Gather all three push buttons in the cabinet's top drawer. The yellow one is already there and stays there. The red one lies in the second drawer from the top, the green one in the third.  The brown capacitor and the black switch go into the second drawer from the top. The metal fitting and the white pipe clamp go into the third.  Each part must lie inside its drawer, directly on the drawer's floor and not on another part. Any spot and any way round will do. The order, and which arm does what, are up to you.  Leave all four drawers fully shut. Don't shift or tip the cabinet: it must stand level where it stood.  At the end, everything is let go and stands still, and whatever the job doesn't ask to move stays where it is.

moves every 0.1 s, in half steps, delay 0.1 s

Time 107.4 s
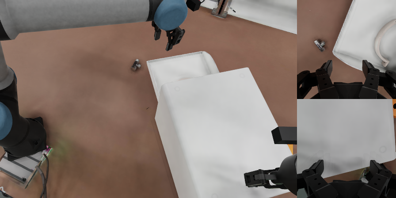C564 R572631256501600497600499498085 L517651375486598483561495421056

L499494503
L498494501
L498496501
hold
hold
hold
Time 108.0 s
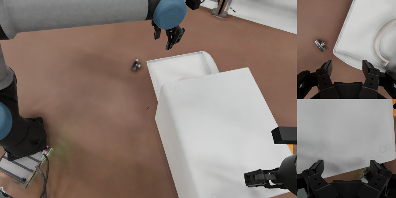C564 R572631256501600497600499498085 L517650375486598484561495421056

L479552532496482506500
L422666593484442518500
L356764637475406531500
L385696595480430523500
L412630553486454517500
L464552517494482507500
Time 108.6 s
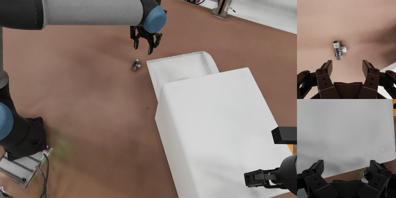C564 R572631256501600497600499498085 L497686394484592465590498456056

L471540513496486506500
L499504498
L499504498
L499504498
L501504497
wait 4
L498512496
L496524491500502500500
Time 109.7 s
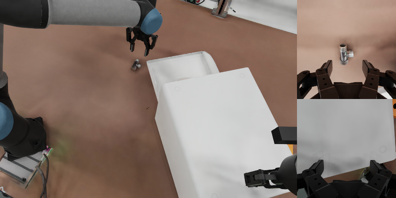C564 R572631256501600497600499498085 L494691395484591463592500461056

L495526489
L496528486
L495528489500504500500
L494530487
L495528489
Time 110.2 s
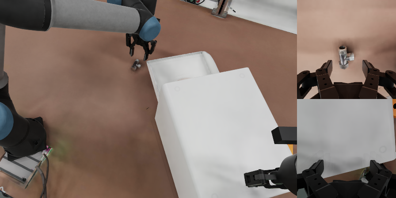C564 R572631256501600497600499498085 L493697393484591463592500460056

L494528487
L494528487500502500500
L494528487
L496530486500504500500
L494528487
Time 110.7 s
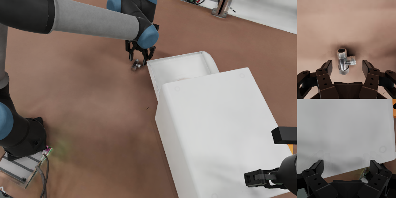C564 R572631256501600497600499498085 L491703390483591463591500458056

L497518493500502500460
L498506496500500500460
L500500500498500501460
L500496500500500500460
L500494500500500500466
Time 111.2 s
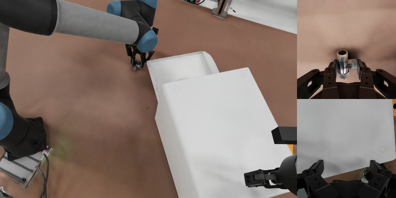C564 R572631256501600497600499498085 L491705389483591463591500458034

L500492500500500500466
L505468511500502500466
L510444522
L518412534500518500490
L519398537500530500490
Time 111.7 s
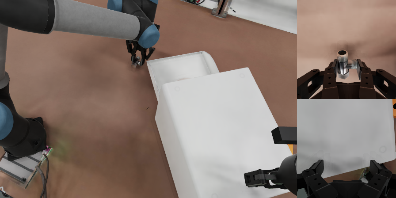C564 R572631256501600497600499498085 L492698391481591463589500455034

L532398516500540500490
L541408492500536500490
L555418457500538500490
L564420442500538500490
L569424429500540500490
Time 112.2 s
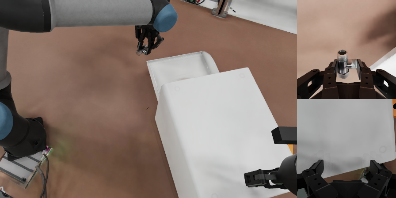C564 R572631256501600497600499498085 L500680390471590469574501433034

L567422430500540500490
L559432438500536500490
L552438445500532500490
L531462471500518500490
L512482488500508500490
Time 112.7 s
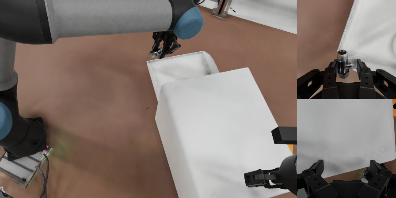C564 R572631256501600497600499498085 L515665374463590478551500414034

L501496502
hold
hold
hold
hold
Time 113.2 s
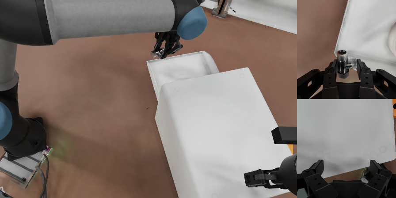C564 R572631256501600497600499498085 L515664374462590478551501414034

L510524489500518500490
L532572465498550501490
L541592455499562503490
L528562470499540503490
L508520490498512501490
hold
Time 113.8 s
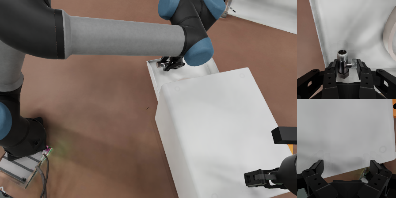C564 R572631256501600497600499498085 L520676369457590489525500403034

hold
hold
hold
L495512498
L489522496
L488526497
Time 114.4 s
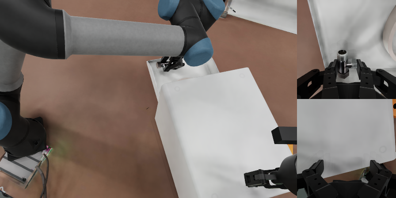C564 R572631256501600497600499498085 L520678368457590489524500403034

L490516498
L493510499
L496504500502500499518
L497498499502500499518
L500494500500500500518
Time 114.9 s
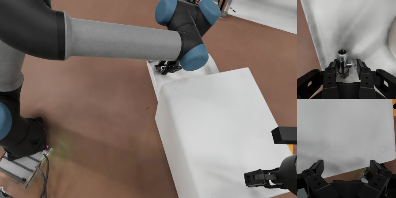C564 R572631256501600497600499498085 L518682368457590489524500403039

L499494498500500500513
L512472501
L522450505
L524436518498500492500
L514444526495498485500
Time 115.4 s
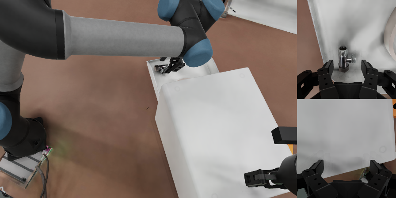C564 R572631256501600497600499498085 L520676369457590489524500403052

L496442554493498475500
L489434576490496469500
L483436583492496468500
L483444574492496473500
L489466543497498484500
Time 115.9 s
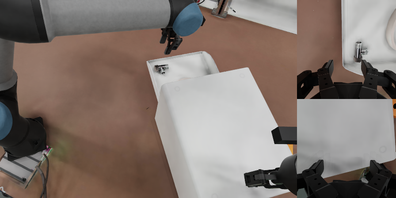C564 R572631256501600497600499498085 L519662384478596483526489404052

L495482518498500492500
L500494500
L500496500
L500496500
L500496500
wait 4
L500512504499498498500
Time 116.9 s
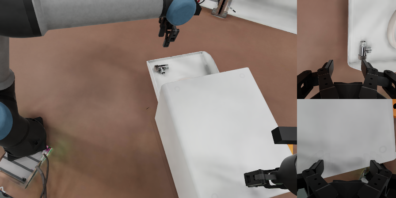C564 R572631256501600497600499498085 L518660386481597482525487404052

L503544516495498489500
L503584530493496479500
L499612540491496471500
L490616540490496469500
L485600533492498473500
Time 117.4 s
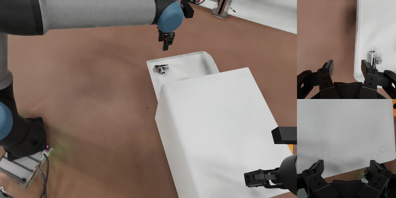C564 R572631256501600497600499498085 L519674391495597478525480405052

L486570522493498481500
L492536510498498492500
L496516502
L497508499
L499506498
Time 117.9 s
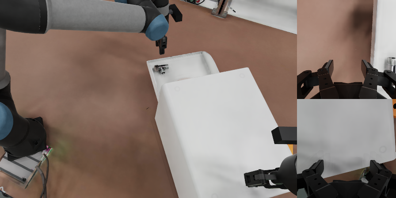C564 R572631256501600497600499498085 L517684395507597475524474406052

L499506498
L499506498
L499504498
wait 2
L503504488497500499500
L506504475497500497500
L509504467494500496500
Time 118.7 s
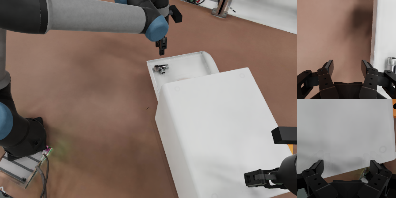C564 R572631256501600497600499498085 L517686393507596474524473407052

L509500467496500495500
L507496477
L506496475496500495500
L507498472494498496500
L510498465493498494500
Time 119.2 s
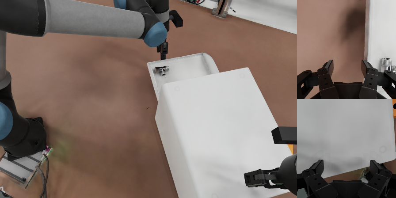C564 R572631256501600497600499498085 L518686388509595471523470408053

L510498465496498495500
L508498465495500494500
L508498465495500494500
L508498465493500494500
L507496477
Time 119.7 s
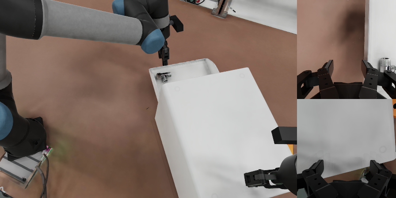C564 R572631256501600497600499498085 L520687380514593466523464409053

L507496477497498497500
L508498474496498495500
L508498465492498493500
L508498465492500493500
L508498465493498494500
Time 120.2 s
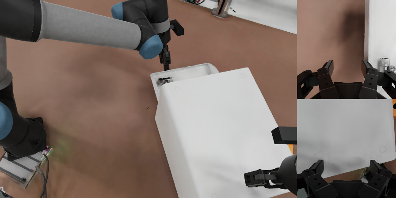C564 R572631256501600497600499498085 L522687374517591462522459412053

L510498465493498494500
L508498465492498493500
L507496477495500494500
L507496477494500496500
L508498474492500497500
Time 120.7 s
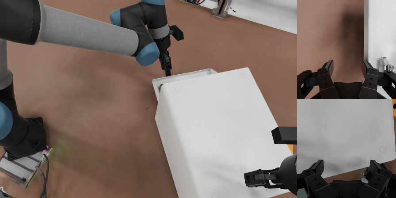C564 R572631256501600497600499498085 L523688368521589459522454414053

L510500465488500497500
L510502465488500497500
L510502465488500497500
L508502465488500497500
L507502472489500496500
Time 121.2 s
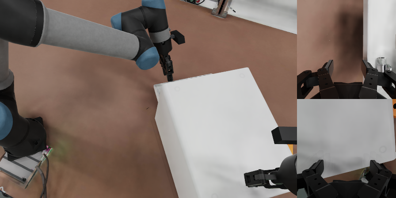C564 R572631256501600497600499498085 L525688361523584451521447418053

L507502472491500495500
L508502470491500495500
L510502465491498495500
L510504465491498495500
L508504465491498495500
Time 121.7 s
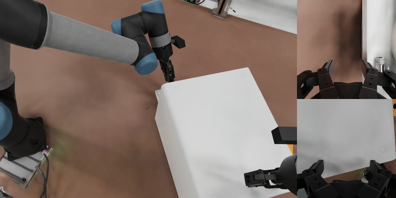C564 R572631256501600497600499498085 L527689355526580446520441422053

L508504465491498495500
L508502465491498495500
L508502465491498495500
L508502465491498495500
L508502465491498495500
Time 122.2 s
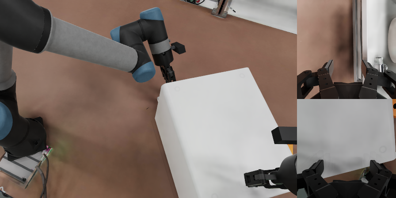C564 R572631256501600497600499498085 L528689347530575441519435426053

L508502465491498495500
L508502465491498495500
L508502465491498495500
L506502466493498494500
L507502468493496494500
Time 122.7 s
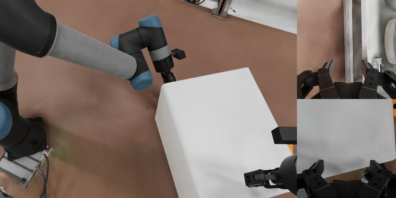C564 R572631256501600497600499498085 L530690340534570437517430431053

L506504466493496494500
L508504465491496495500
L505502473494500496500
L503500483
L502500490
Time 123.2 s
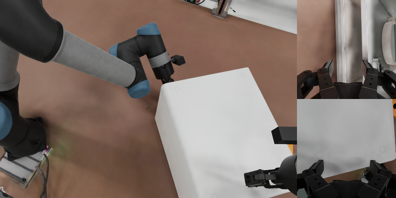C564 R572631256501600497600499498085 L532690333538566435516426435053

L504500489
L504500489
L504498489
L498488510
L492476530
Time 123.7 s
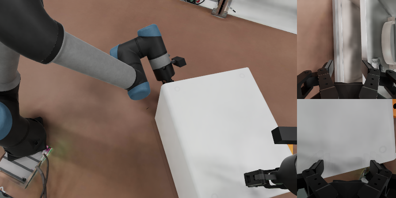C564 R572631256501600497600499498085 L532690332538566435516426435053

L486452555504500500533
L485436568510500502533
L484424576517500503532
L485422577520500504520
L486430566519500502508
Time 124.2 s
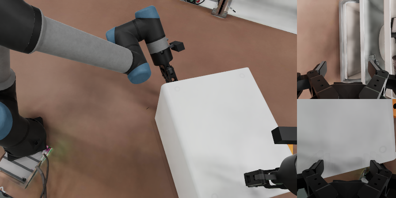C564 R572631256501600497600499498085 L528678346535572440518432429085

L489440558516500501500
L494464534509500500500
L499480516
L502492504
L502492504
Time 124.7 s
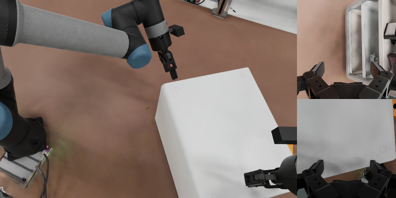C564 R572631256501600497600499498085 L527672353534576445519437425085

L502492504
L502492504
L501494502
L501496502
hold
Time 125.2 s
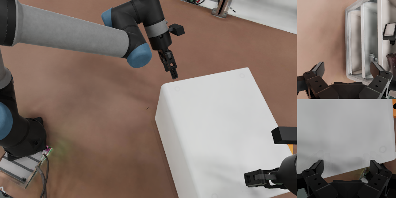C564 R572631256501600497600499498085 L527671353534576445519437425085

hold
hold
hold
hold
hold
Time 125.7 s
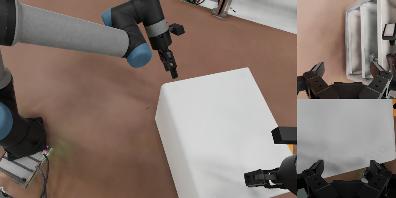C564 R572631256501600497600499498085 L527671353535576445519437425085

hold
hold
hold
hold
hold
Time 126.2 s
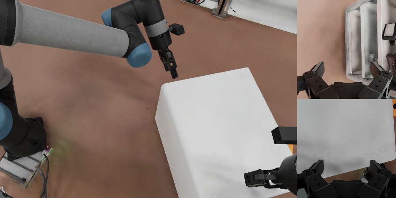C564 R572631256501600497600499498085 L527671353535576445519437425085

hold
hold
hold
hold
hold
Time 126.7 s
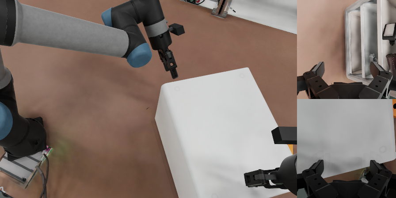C564 R572631256501600497600499498085 L527671353535576445519437425085

done
